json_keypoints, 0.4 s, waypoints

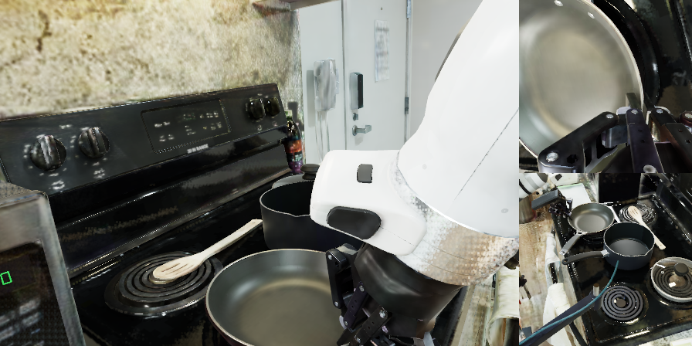R 427 278 99, 44 -19 -88, -81 34 -48, 6. Camera 301 557 364, 61 -75 -26, -79 -61 -9
{"arm": {"points": [374.4, 300.3, 204.5, 437.7, 273.4, 105.3, 416.7, 282.2, 92.9]}}

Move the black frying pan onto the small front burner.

{"arm": {"points": [373.4, 304.0, 255.9, 435.8, 277.9, 156.3, 419.5, 284.8, 146.3]}}
